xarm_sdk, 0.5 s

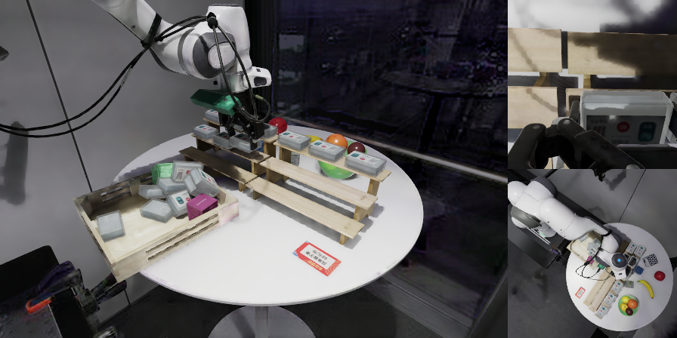R 683 70 122, 13 4 -99, -9 100 3, 76. Camera 200 -490 453, 60 64 -49, 73 -69 -1
arm.set_servo_cartesian([682.5, 70.0, 122.5, 178.1, 7.9, -175.3])
arm.set_gripper_position(773)

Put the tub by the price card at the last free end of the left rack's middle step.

arm.set_servo_cartesian([696.8, 65.7, 108.5, 180.1, 7.6, -176.0])
arm.set_gripper_position(374)
